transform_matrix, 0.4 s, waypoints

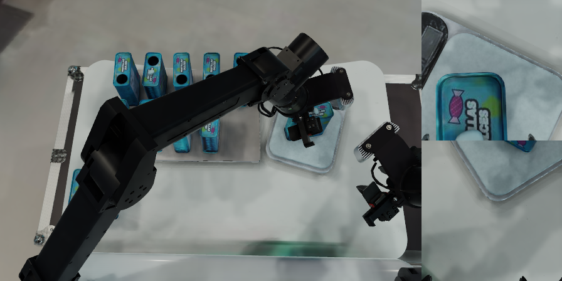R 197 -248 175, 34 31 -89, 66 -75 -1, 51. L 343 -154 121, 9 -47 -88, -98 -20 0, 55. Camera 0 1 872, 36 5 -93, 3 -100 -4
right matrix: 0.670 0.658 0.343 0.197 0.582 -0.753 0.308 -0.248 0.461 -0.006 -0.888 0.175; gripper: 0.051
left matrix: 0.173 -0.980 0.094 0.343 -0.861 -0.197 -0.469 -0.154 0.478 0.001 -0.878 0.121; gripper: 0.055

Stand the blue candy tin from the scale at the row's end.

right matrix: 0.671 0.659 0.341 0.196 0.582 -0.752 0.308 -0.248 0.459 -0.008 -0.888 0.175
left matrix: 0.183 -0.978 0.095 0.344 -0.857 -0.207 -0.472 -0.155 0.482 0.005 -0.876 0.119
